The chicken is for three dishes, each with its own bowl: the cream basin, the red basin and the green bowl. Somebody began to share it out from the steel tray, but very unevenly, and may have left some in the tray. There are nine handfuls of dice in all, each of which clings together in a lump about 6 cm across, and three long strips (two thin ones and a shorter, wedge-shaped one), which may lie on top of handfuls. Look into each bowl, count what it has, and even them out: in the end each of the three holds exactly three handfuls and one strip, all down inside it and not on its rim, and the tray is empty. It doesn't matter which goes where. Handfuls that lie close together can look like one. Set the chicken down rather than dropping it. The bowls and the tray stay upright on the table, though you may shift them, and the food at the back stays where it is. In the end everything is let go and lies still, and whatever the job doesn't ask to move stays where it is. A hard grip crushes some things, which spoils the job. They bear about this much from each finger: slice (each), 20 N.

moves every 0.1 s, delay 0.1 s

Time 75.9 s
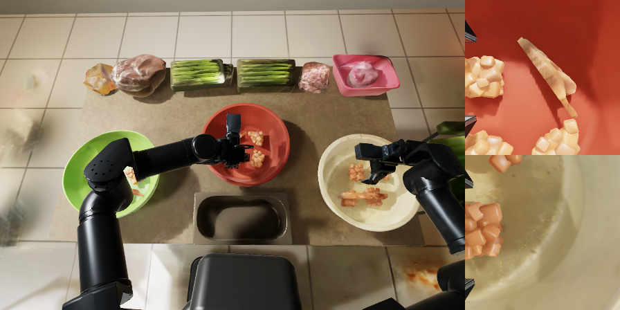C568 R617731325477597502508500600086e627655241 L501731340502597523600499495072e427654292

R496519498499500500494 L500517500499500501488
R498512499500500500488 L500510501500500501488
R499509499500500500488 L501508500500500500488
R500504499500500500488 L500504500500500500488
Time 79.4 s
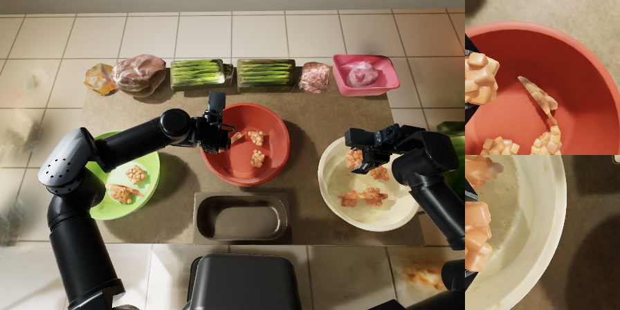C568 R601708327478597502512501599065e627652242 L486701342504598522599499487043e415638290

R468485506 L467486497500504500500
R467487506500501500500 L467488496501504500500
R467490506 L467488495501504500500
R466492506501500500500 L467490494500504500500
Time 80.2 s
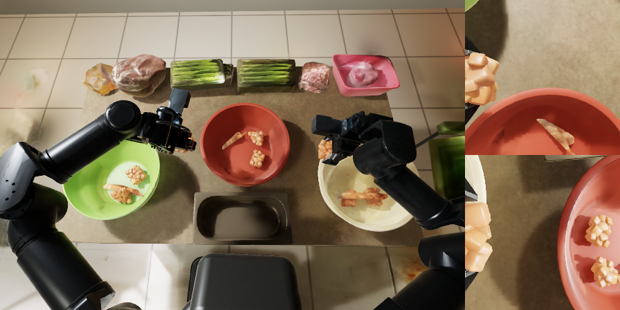C568 R575700332477597503516500599065e619654256 L459693338506598521597500474043e398633279

R466497506e484495521 L465495493500503500500
R465499506500500500500e483494520 L466497493500504500500
R467498507501501499500 L465497495500504500500
R467500507 L464499494500504500500
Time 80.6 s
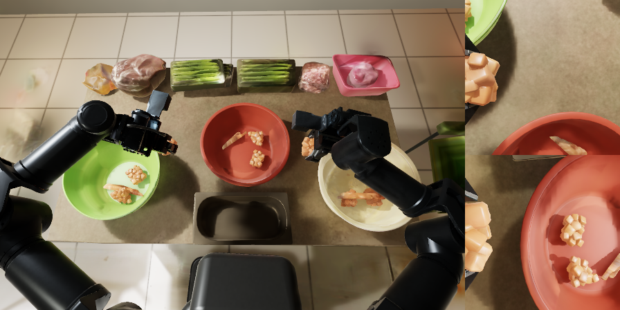C568 R562699335477597503518501598065e613653264 L445691335507598521595500468043e391632272

R467502507501501500500 L464501494501503500500
R467504507 L465504494500503500500
R467505506500501499500 L465506493499504500500
R467507506 L466508493499504500500
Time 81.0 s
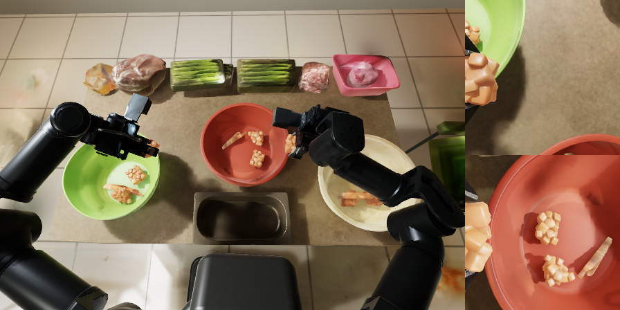C568 R549700337477597504520501598065e604655271 L431691334508597521593500462043e386633266

R467508506501501500500 L466509493500503500500
R469510506501502500500 L467512494500503499500
R469512505e474503512 L469514493499504499500e490502483
R469515504499501499500 L471517493499505500500e490499482
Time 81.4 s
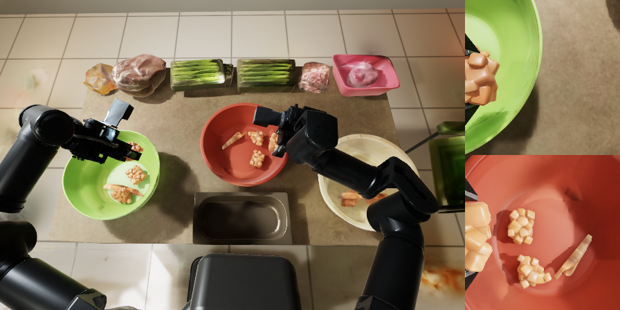C568 R536703340477597505522500597065e594656277 L416695332510597521590500457043e382636261

R470514504500501499500 L470517494500505501500
R470516504500502500500 L472519494500505501500
R471519503 L473524492499505501500
R472521503 L474527493498505500500
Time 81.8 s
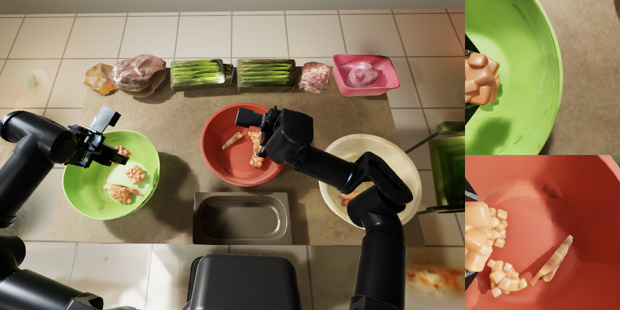C568 R523709342478597506524500597065e583659281 L404701331511597521587500451043e378636254

R473521503500502500500 L474528493498504500500
R474523502 L475530493498504501500
R475524501 L476531493498505500500
R478524501500501500500 L478532494498504500500
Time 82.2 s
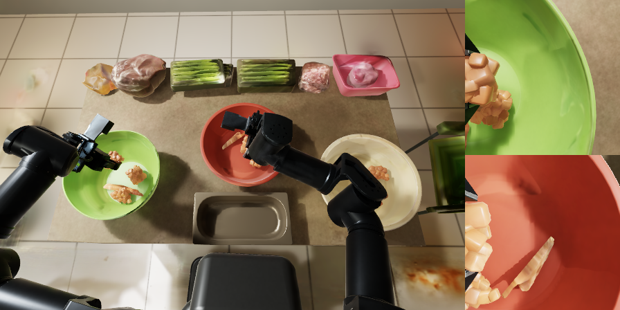C568 R513717344478597506526500596065e572663282 L394711331513597520583500444043e376638249

R480524501 L478533494498503501500
R484524500500502500500 L483531494498504501500
R488522500 L485529494499503500500
R494514500 L491518495
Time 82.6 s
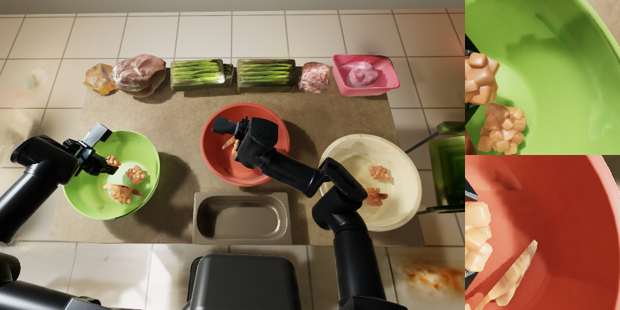C568 R505726345478597507528500596065e564668281 L388722331514597519579500439043e376640247

R498512500 L493516495498501501500
R500513501 L496517498
R500511500 L498515497
R500510500 L500514497
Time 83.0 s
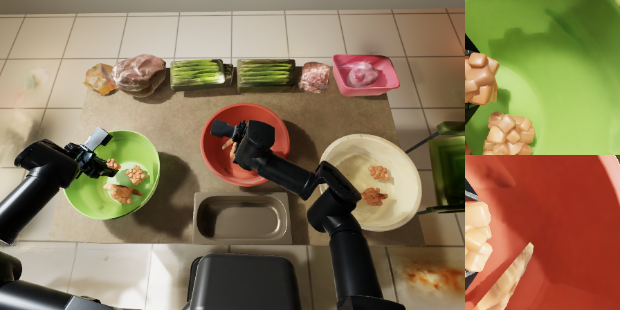C568 R504731344478597507529500596065e562670280 L385728330514597518578501438043e376641248

R500510501e499498501 L500513498
R501509501e499497501 L500512497
R504506503 L500510498
R504506503 L501510498
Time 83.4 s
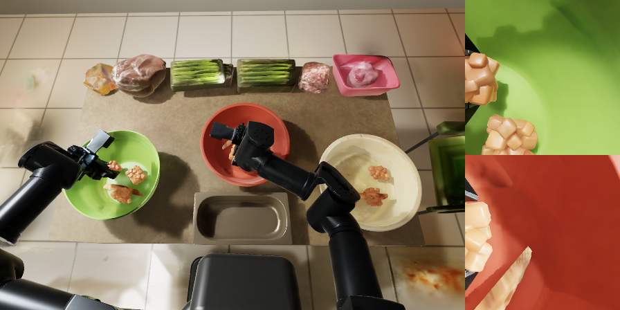C568 R503734344477597506528501596065e562670280 L385731330514597518578501438043e376642248

R503507501 L500510498
R502508501 L500510497
R502508501 L500510498
R501506500500500499515 L500508498499501500515
